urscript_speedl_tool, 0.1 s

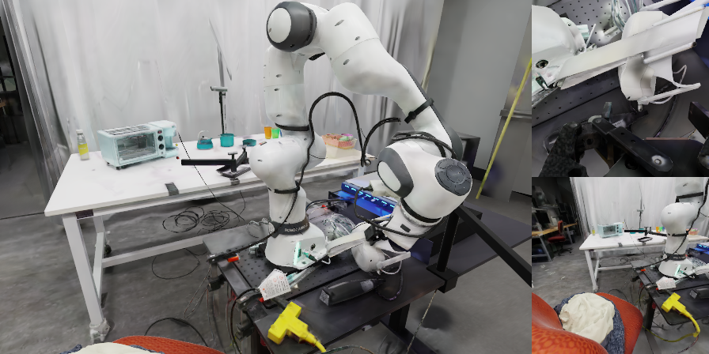R 334 465 711, -1 79 61, 100 -2 5, 88. Camera 592, 0 36 93, 100 0 0

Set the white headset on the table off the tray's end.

speedl(in_tool([-0.001, -0.004, 0.002, 0.02, 0.02, 0.00]), a=5)
rq_move(0)
